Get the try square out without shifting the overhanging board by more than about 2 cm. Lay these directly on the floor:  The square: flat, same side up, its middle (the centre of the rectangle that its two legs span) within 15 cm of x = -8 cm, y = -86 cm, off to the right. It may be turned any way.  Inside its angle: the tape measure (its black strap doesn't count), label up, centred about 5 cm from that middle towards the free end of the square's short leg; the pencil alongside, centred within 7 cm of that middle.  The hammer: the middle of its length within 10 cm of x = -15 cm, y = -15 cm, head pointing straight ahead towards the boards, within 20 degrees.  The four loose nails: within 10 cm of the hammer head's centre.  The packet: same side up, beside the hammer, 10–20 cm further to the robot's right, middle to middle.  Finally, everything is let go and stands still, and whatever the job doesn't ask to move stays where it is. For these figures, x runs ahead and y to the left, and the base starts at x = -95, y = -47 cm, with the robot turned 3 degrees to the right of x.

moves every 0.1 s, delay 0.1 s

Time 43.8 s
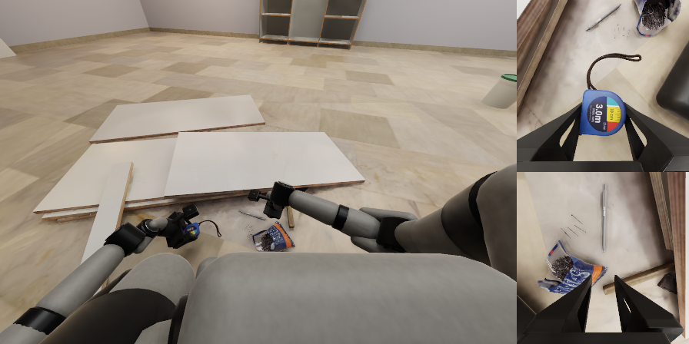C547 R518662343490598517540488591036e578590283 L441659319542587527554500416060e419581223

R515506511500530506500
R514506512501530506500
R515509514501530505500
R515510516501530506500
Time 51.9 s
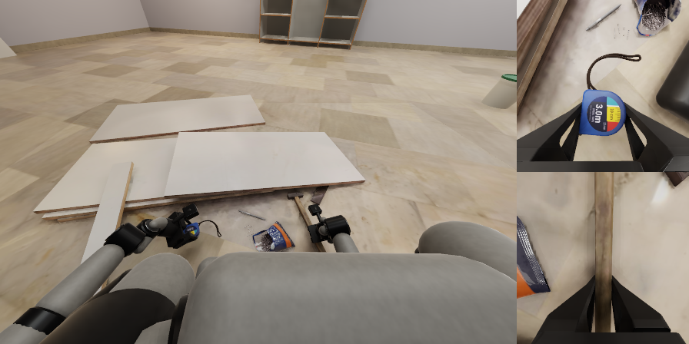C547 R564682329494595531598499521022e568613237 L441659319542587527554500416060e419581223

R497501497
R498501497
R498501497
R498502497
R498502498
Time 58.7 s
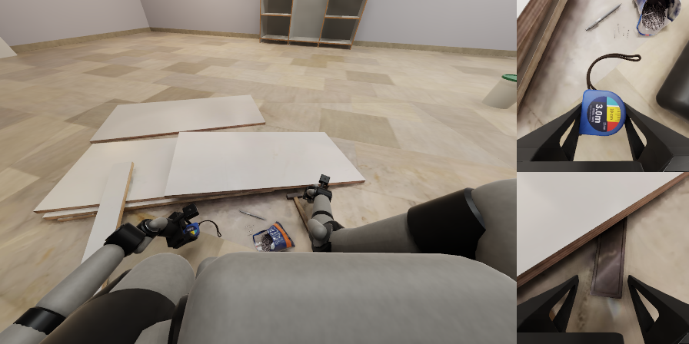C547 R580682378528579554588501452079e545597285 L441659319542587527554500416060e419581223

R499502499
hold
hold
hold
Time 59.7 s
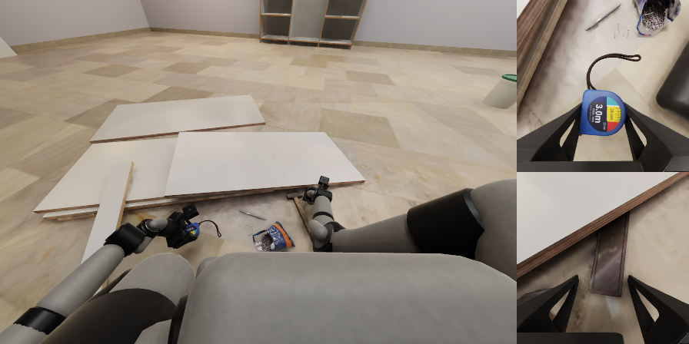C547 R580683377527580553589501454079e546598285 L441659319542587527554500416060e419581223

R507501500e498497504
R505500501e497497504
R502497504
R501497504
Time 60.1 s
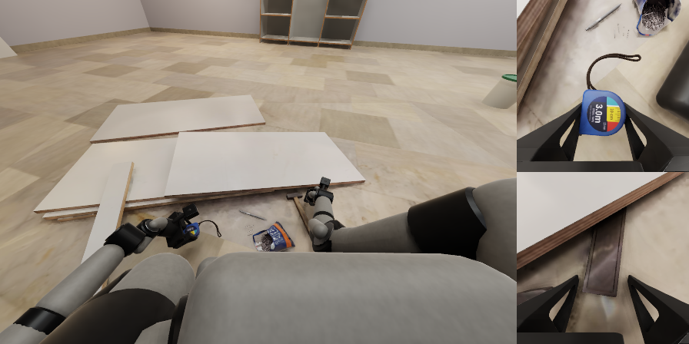C547 R582684376527581552589500455079e546597285 L441659319542587527554500416060e419581223

R501497504
R501497504
R501498503
R501499502
hold
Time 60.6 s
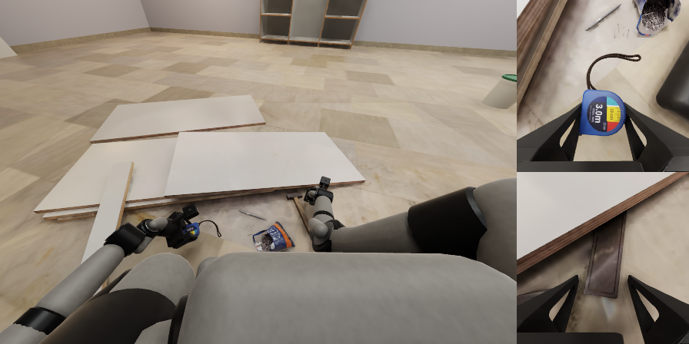C547 R582684377527580553589500455079e546597286 L441659319542587527554500416060e419581223

hold
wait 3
R501501500500500500460
R501502500500500499460
R501502500500500499460
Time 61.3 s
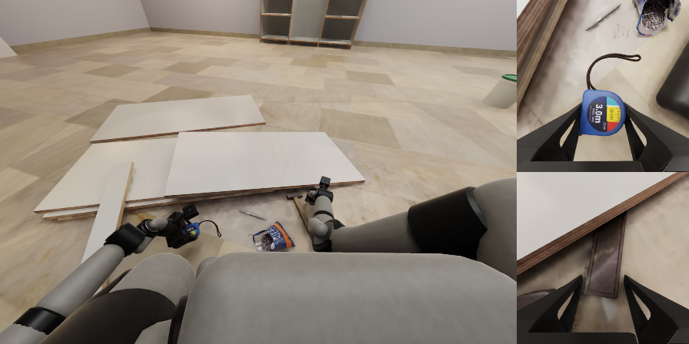C547 R582684377527580553589500455054e546597286 L441659319542587527554500416060e419581223

R500501500500500500460
R501501499500500500460
R501502498499500500460
R510498494
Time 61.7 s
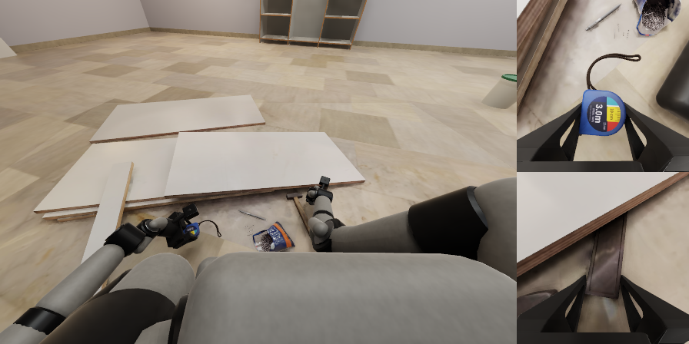C547 R581684377527580553589500455054e546597285 L441659319542587527554500416060e419581223

R519494489
R528494483
R529496479
R530497479501498499490
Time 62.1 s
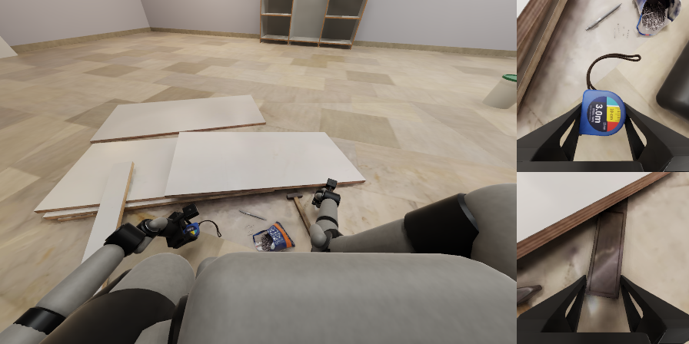C547 R589683371527581552589501454054e545601280 L441659319542587527554500416060e419581223

R532497479
R534498477
R535497477
R536496477
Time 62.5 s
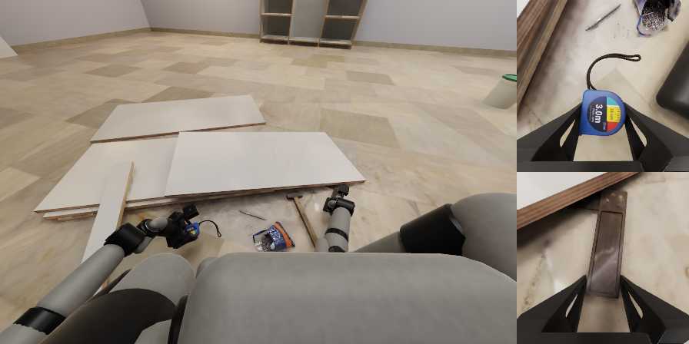C547 R600683362525581553590501456054e547606273 L441659319542587527554500416060e419581223

R538497477500499498490
R539497477
R540496478
R541496477500499499490
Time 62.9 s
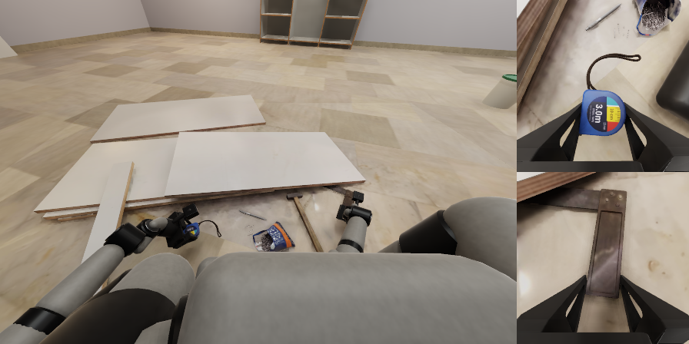C547 R613683352525581553590500457053e552609267 L441659319542587527554500416060e419581223

R541495478
R541495479
R541495478
R540496479501498499490
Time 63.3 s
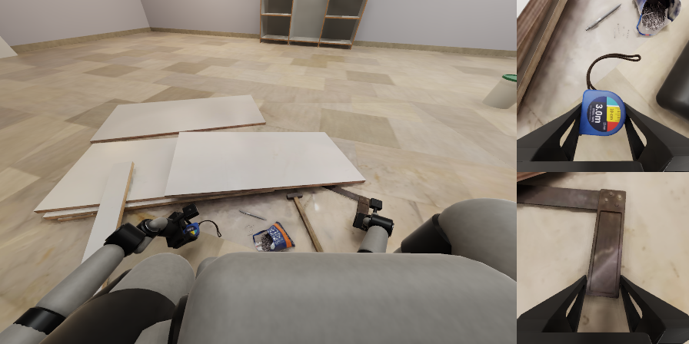C547 R630682342525581552590500457053e560610262 L441659319542587527554500416060e419581223

R539496479
R540496478
R540497478501498499490
R540497478501497499490
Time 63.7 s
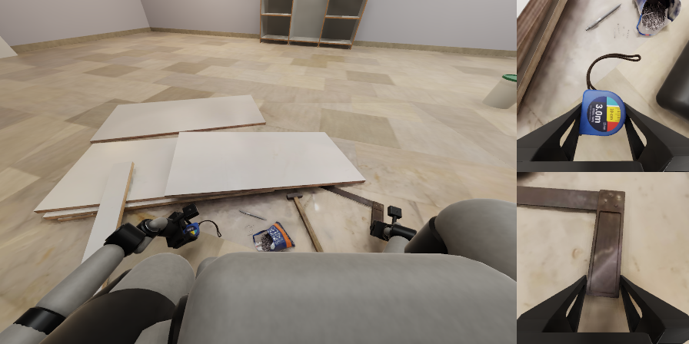C547 R642682333524581553591500459053e567610258 L441659319542587527554500416060e419581223

R540496478501496499490
R539496478501495499490
R539496477501493499490
R539496477501491499490
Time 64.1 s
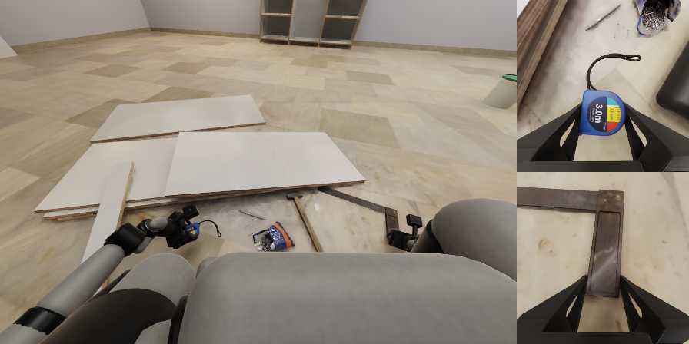C547 R656683324520581555593501464053e578607255 L441659319542587527554500416060e419581223

R540496476500490499490
R535496480500491499490
R530494486501492499490
R516494497501495499490
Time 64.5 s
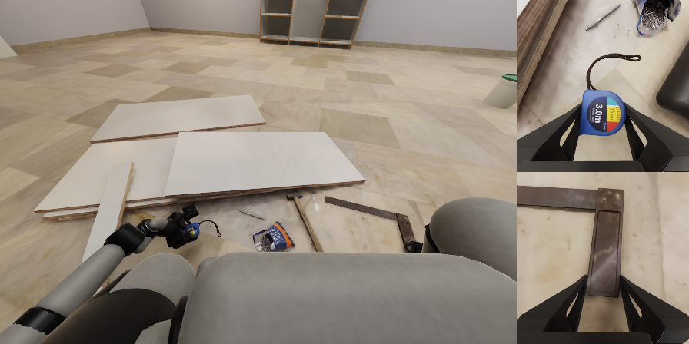C547 R669683314514581557597500476052e589602253 L441659319542587527554500416060e419581223

R507493504
R501495507
R502494507
R502494507
R502495507
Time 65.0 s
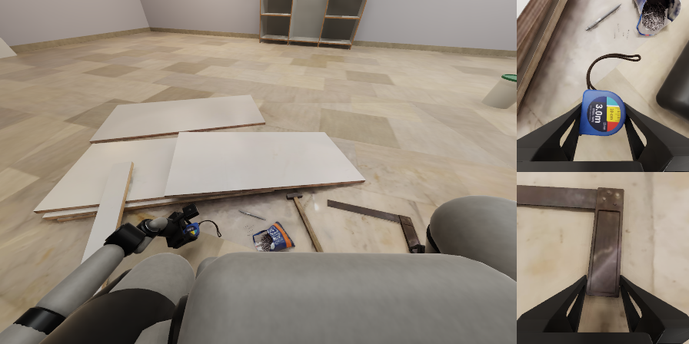C547 R671683312513581557598500478052e593600253 L441659319542587527554500416060e419581223

R502496505
R502497503
R502498501
hold
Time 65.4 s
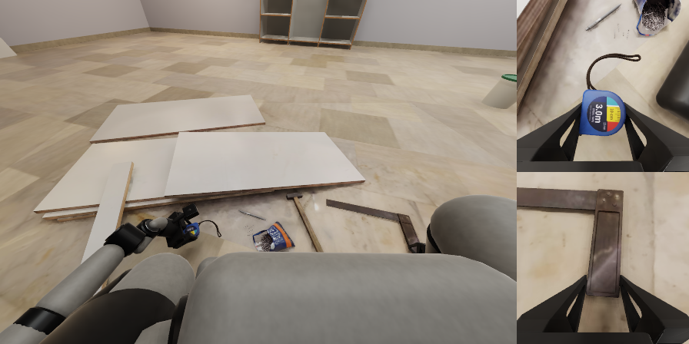C547 R671682314512581557598500479052e593600254 L441659319542587527554500416060e419581223

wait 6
B500495501
B500491500
B500486500
B500483500
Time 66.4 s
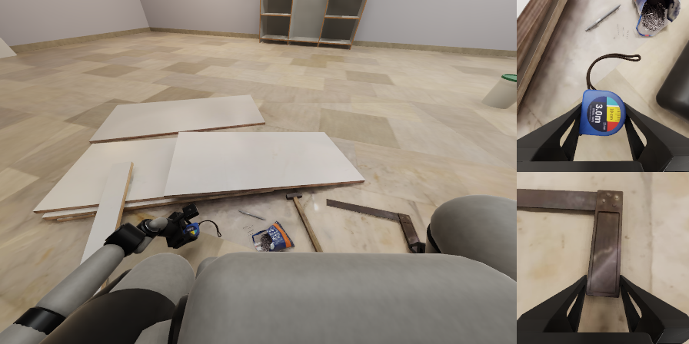C547 R672682314512581558598500479052e593600254 L441659319542587527554500416060e419581223

B500482500
B500482500
B500482500
B500482500
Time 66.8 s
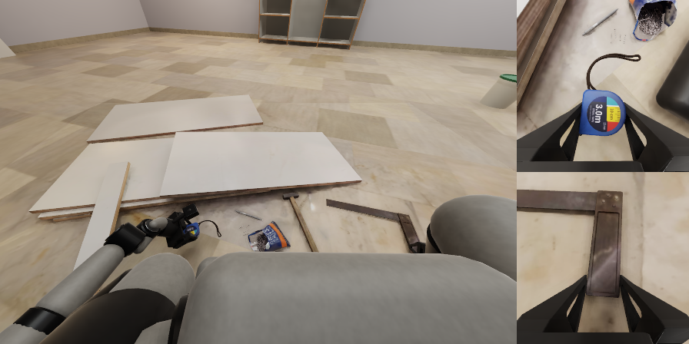C547 R672682314512581558598500479052e593600254 L441659319542587527554500416060e419581223

B500482500
B500482500
B500487500
B500492500
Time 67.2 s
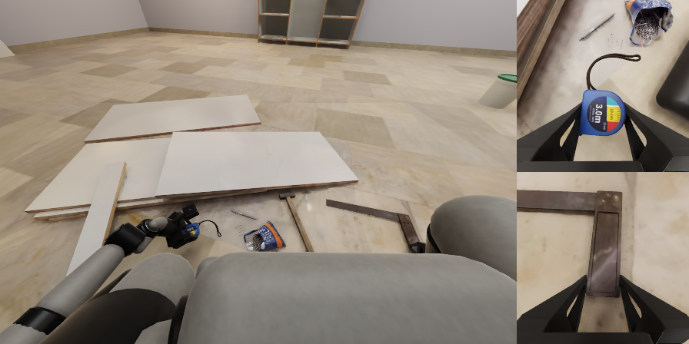C547 R672682314512581558598500479052e593600254 L441659319542587527554500416060e418581223

hold
hold
hold
hold
R500501499500500500520
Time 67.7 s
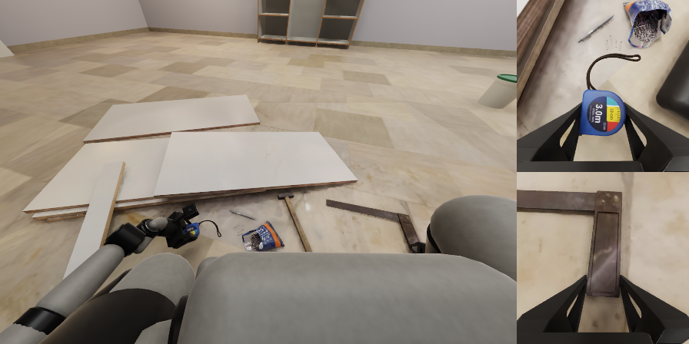C547 R672682314512581558598500479052e593600254 L441659319542587527554500416060e419581223

R500501499500500500520
R500501499500500500518
R497506498
R495507498
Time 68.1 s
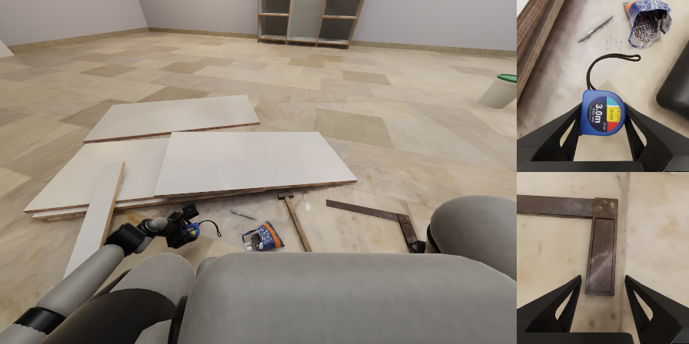C547 R673680314513580558598499479070e593600254 L441659319542587527554500416060e419581223

R496505499
R498503499
R497504499
R498503500
R498488500
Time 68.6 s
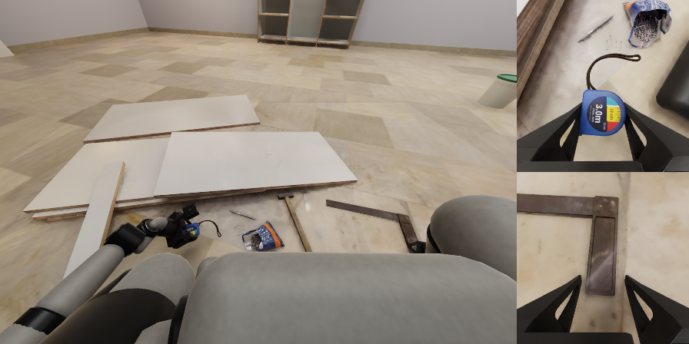C547 R673680314513580558598499479070e593600253 L441659319542587527554500416060e419581223

R499473500
R484468505498494499500
R466476505494489498500
R447494510492483499500
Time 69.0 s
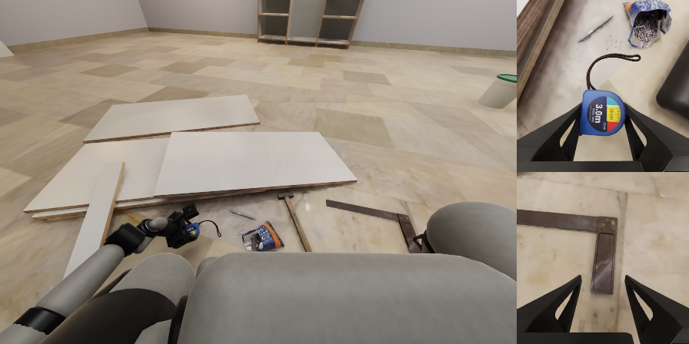C547 R670668318513580559599496484070e589603248 L441659319542587527554500416060e419581223

R441507511490481498500
R441509510490481498500
R443505511490481497500
R445503513490481496500
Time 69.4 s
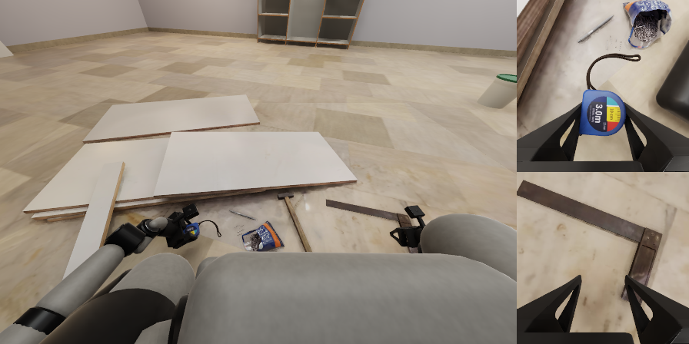C547 R644668325500587549599492514070e585607239 L441659319542587527554500416060e419581223

R446502514491481496500
R448501513491481496500e515494494
R449502512490481496500e519491500
R450501513490481495500
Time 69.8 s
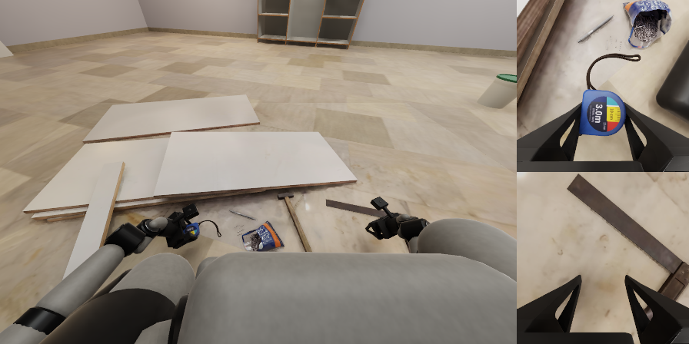C547 R623669332493592539592490538070e587606237 L441659319542587527554500416060e419581223

R450500515491481495500
R450495520493481495500
R451495520493482496500
R451496518493483496500
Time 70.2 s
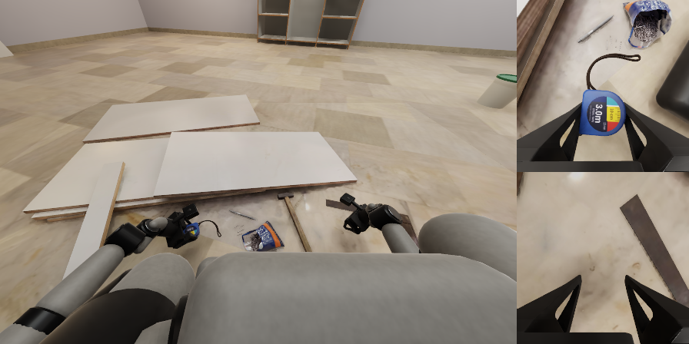C547 R601670338490596524577492563070e592603242 L441659319542587527554500416060e419581223

R450496518494485497500
R451498516495487497500
R451499515496488498500
R446499514497489500500
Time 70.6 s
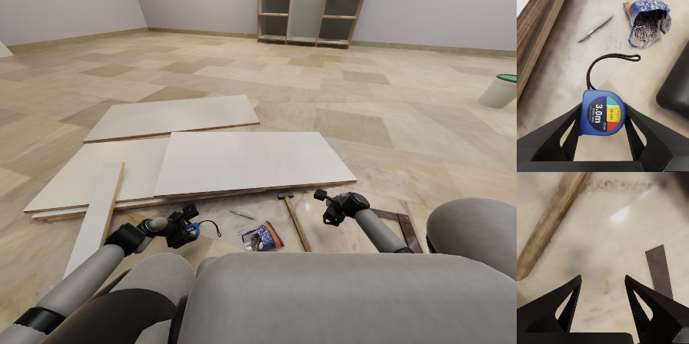C547 R578670344489598514561495579070e593600254 L441659319542587527554500416060e419581223

R446498514498491501500e487497530
R445499513499492502500e484498527
R446499513500493502500
R445500511502495502500
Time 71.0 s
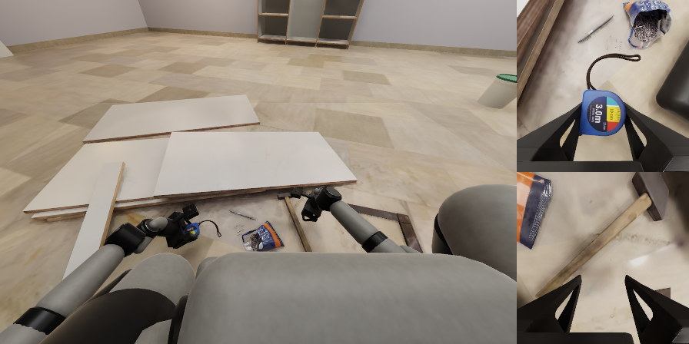C547 R555671348485599509549500587070e587599264 L441659319542587527554500416060e419581223

R443501510502496503500
R442502508502497504500
R443501508503498504500
R442501507503498505500
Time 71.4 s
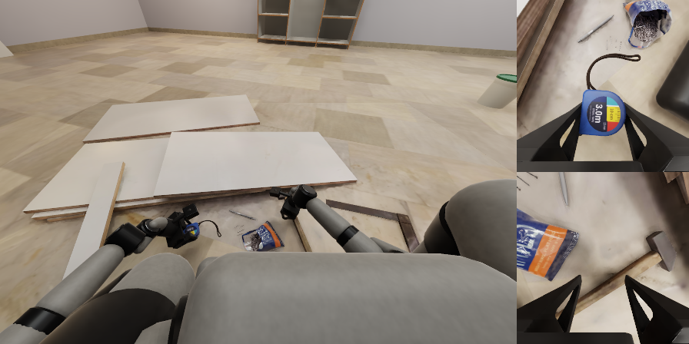C547 R532672350480597509543500590070e575602270 L441659319542587527554500416060e419581223

R441502505502498505500
R441502505503498505500
R438502506503497505500
R440501506503497505500e464496513
